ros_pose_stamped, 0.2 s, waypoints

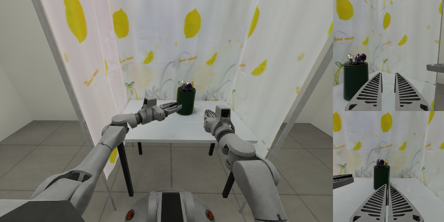R 370 -193 233, 99 0 -14, 0 -100 0, 2. L 457 -40 225, 56 -83 0, -83 -56 0, 35. Base. Camera -238 25 591, 86 0 -50, 0 -100 0
right_pose: {position: {x: 0.3698, y: -0.1926, z: 0.2328}, orientation: {x: 0.755, y: -0.002, z: 0.655, w: 0.001}}
right_gripper: {position: 0.0024}
left_pose: {position: {x: 0.4575, y: -0.0399, z: 0.2250}, orientation: {x: 0.626, y: -0.329, z: 0.624, w: 0.333}}
left_gripper: {position: 0.0351}
base: {forward: 0.0000, left: 0.0000, turn_left: 0.000}

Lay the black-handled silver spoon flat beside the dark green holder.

right_pose: {position: {x: 0.3703, y: -0.1938, z: 0.2325}, orientation: {x: 0.758, y: -0.002, z: 0.652, w: 0.001}}
right_gripper: {position: 0.0022}
left_pose: {position: {x: 0.4576, y: -0.0397, z: 0.2250}, orientation: {x: 0.626, y: -0.329, z: 0.624, w: 0.332}}
left_gripper: {position: 0.0348}
base: {forward: 0.0281, left: 0.0000, turn_left: 0.000}
